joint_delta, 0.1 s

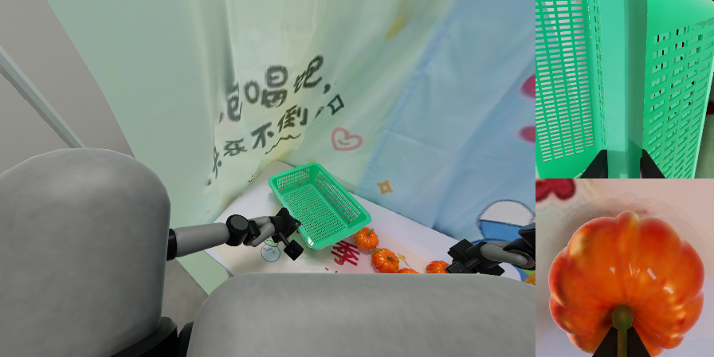R joints -44 71 -86 -58 -30 -32 -17, 271 -528 67, 0 1 -100, 91 42 0, 4. L joints -23 44 -69 -104 -64 -3 -8, 403 -43 106, 37 -73 -57, -25 52 -82, 15. Torso joints 684. Base. Camera 66 61 685, 69 0 -72, 0 -100 1

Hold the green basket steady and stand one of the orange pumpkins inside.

R495505497493502502496496 L502501499497502504492489 B500500500
